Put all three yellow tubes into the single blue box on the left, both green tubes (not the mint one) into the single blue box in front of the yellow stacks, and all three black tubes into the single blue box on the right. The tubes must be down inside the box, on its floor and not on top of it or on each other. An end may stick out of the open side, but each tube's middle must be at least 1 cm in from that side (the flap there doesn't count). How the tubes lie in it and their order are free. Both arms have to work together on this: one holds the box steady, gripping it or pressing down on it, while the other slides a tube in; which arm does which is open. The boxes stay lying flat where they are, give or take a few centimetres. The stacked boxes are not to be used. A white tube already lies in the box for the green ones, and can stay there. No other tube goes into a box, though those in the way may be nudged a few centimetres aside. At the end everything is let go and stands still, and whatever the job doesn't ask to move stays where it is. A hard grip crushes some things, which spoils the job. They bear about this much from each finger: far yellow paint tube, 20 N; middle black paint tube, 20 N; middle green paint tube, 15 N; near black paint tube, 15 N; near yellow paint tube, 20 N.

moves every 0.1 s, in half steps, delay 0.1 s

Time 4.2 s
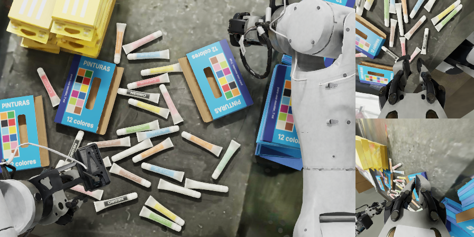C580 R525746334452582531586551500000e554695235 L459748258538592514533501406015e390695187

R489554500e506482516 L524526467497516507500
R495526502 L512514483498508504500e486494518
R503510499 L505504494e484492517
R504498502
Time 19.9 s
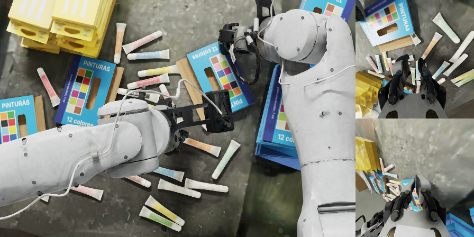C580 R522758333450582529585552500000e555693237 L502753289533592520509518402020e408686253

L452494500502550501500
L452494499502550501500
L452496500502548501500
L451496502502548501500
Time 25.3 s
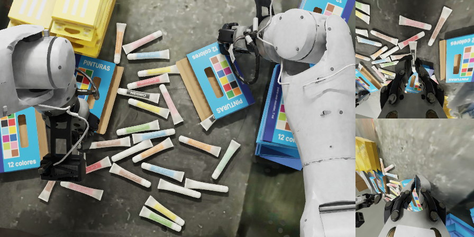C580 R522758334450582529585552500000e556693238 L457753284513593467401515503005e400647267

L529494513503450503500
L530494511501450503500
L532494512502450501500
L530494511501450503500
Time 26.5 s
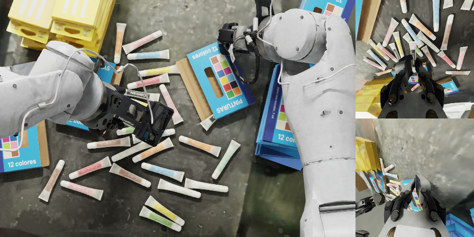C580 R522758334450582529585552500000e556693238 L475751292527596494452508412005e396658263

L530496520498450504500
L533496519498450504500
L532500516497450503500
L534500517497452503500
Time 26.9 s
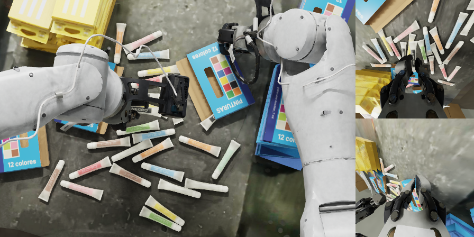C580 R522758334450582529585552500000e556693238 L483751296523597504492506401005e402659266

L533502519497450503500
L536502518496450500500e534536502
L534504517496452500500e536538498
L537506516494450499500
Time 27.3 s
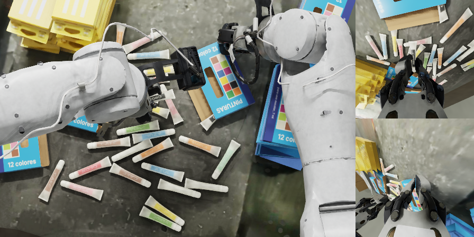C580 R522758334450582529585552500000e556693238 L489751301519598510528504404005e409664267

L533508515496456500500
L528508515496462500500
L523512512496472500500
L518514513497480501500
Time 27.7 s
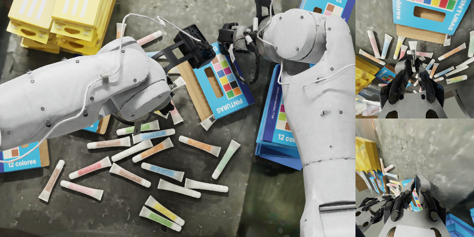C580 R522758334450582529585552500000e556693238 L495752304516598512554502416005e415668267

L508510506500490500500
L504504500
hold
hold
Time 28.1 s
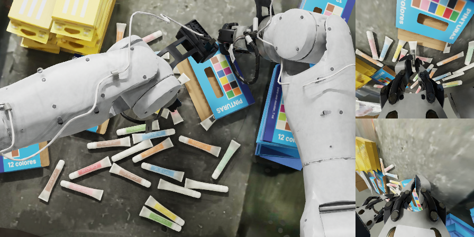C580 R522758334450582529585552500000e556693238 L498754305514598512561501421005e419670267

hold
L503508503
L506516507500498500500
L506518507
L508516506
L512512508
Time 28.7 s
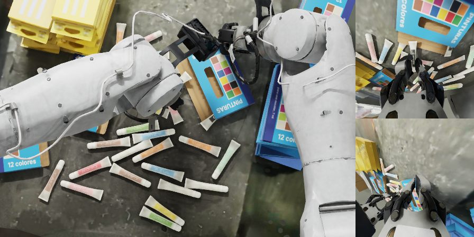C580 R522758334450582529585552500000e556693238 L499757306514598513562501422005e421671267

L513508510
L516504514
L517502516
L519502515502500496500
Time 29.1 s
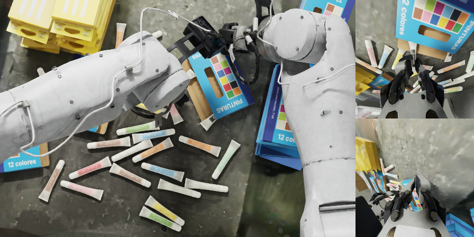C580 R522758334450582529585552500000e556693238 L501759308514598512562501421005e425672267

L521500518505500494500
L516500514505500494500
L513502510505500494500
L506502505
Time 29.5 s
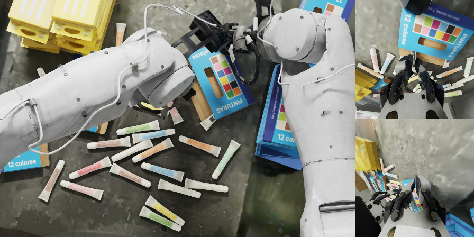C580 R522758334450582529585552500000e556693238 L505759311517597515562501421005e427672267

hold
hold
hold
L499500502500500500512
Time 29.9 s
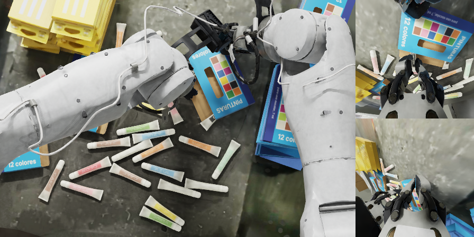C580 R522758334450582529585552500000e556693238 L506759311519597516562501421005e427673267

L499500502500500500512
L490504493505500494508
L481508483510502487500
L468508473506502492500
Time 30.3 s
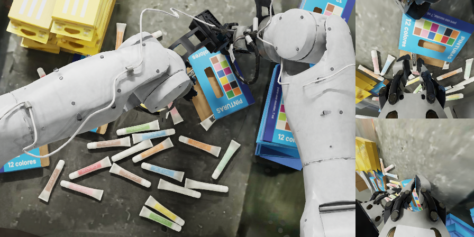C580 R522758334450582529585552500000e556693238 L505759311523595519562501421015e424673266

L466506468
L470502474
L470502474
L481502485
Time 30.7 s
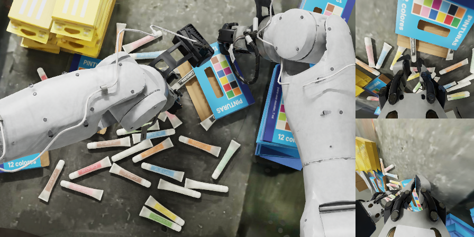C580 R522758334450582529585552500000e556693238 L499759306525595521561501421015e415674264

L494502493
hold
hold
L500502491500500500492
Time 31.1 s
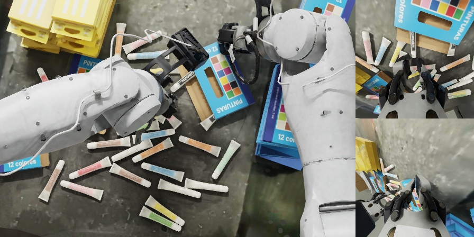C580 R522758334450582529585552500000e556693238 L497760305525595521561501421015e412674264

L502502486500500500492
L513502499499500502495
L523502517
L530498522
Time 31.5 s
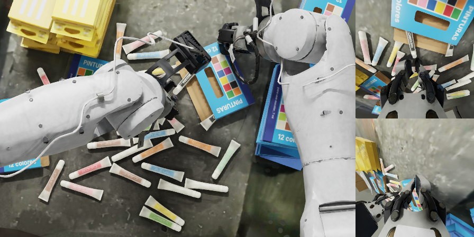C580 R522758334450582529585552500000e556693238 L499760304525595520561501421005e414674264

L527496523
L525498522
L525500522
L518500514
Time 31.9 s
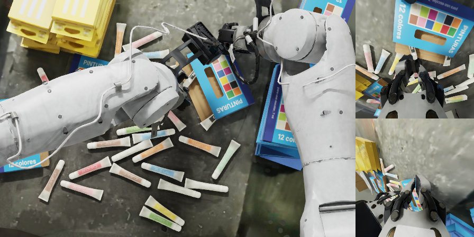C580 R522758334450582529585552500000e556693238 L504761308524595520561501421004e420675265

L509498509
L490482502
L472468499
L478476501
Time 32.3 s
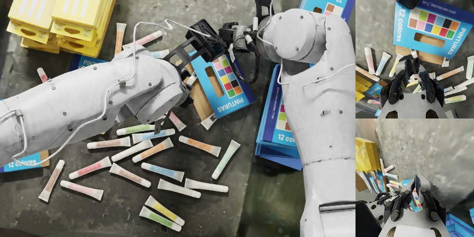C580 R522758334450582530585552500000e556693238 L505760309524595520561501421004e421675265

L492490503
L502496501
hold
hold
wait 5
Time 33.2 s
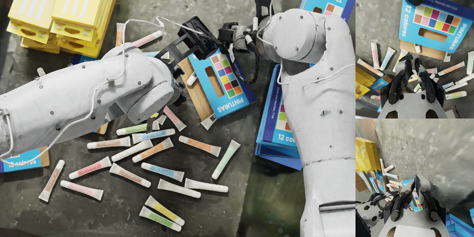C580 R522758334450582530585552500000e556692238 L502757309524595520561501421004e417673266

R501500503 L494478504500506500510
R501500507 L488456508500510500510
R502498510 L489452510503528499506
R503496512 L494462504501544498500
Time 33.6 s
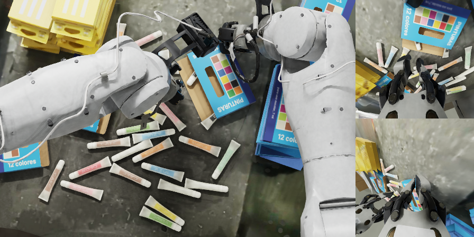C580 R522758334450582529585552500000e556692239 L500753309525595519558501419012e416671266

R504496515 L491474500502550501500
R503494517 L490482502502552501500
R504492519 L489486504502552501500
R504490521 L489488506502550501500e503494503
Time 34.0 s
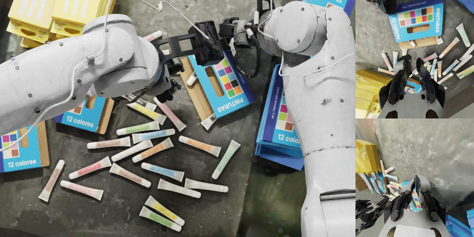C580 R522758336450582528585552500000e556688242 L500747308532595507520500402013e414665268

R504488521 L491492505502550501500e509498504
R503488523 L497494501499550497500
R503482523e493448530 L496496498500552500500
R503478519e495454526 L493494501502552501500
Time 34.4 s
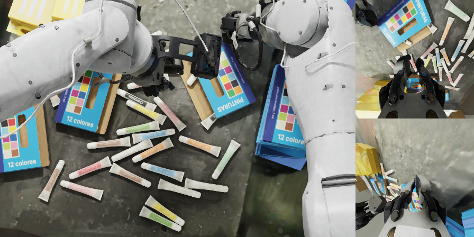C580 R523758339451582528586552499000e555682246 L497745308533594494481501402013e416663270

R503470512e503494503 L496496500500552500500
R504466506e509518491 L496498500500552500500
R508468501 L489498504503552503500
R510472498 L477498507504558506500e603390519
